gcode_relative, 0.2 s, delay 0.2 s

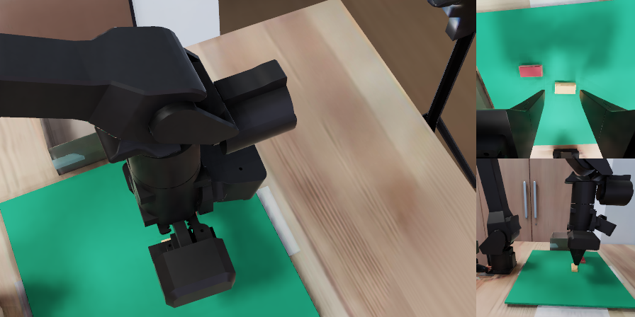R 213 5 45, -3 0 -100, -6 -100 0, 46. Camera 153 -295 692, 20 47 -86, 92 -40 0

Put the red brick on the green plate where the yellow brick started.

G91 G1 X0.7 Y-0.5 Z-0.5 A0.0 B0.0 C0.2 S47.7
